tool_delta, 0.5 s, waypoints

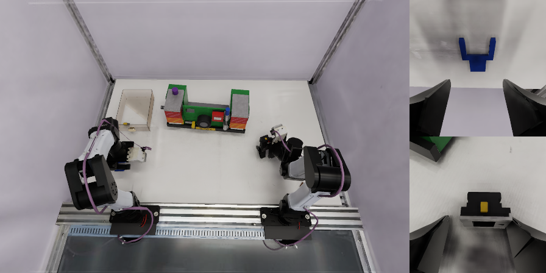R 284 938 498, -36 40 84, 92 1 39, 78. L -398 898 391, -8 100 0, 3 0 -100, 72. Camera 956, 0 87 50, 100 1 0

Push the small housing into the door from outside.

R509508504496503500501 L500500500500500500499
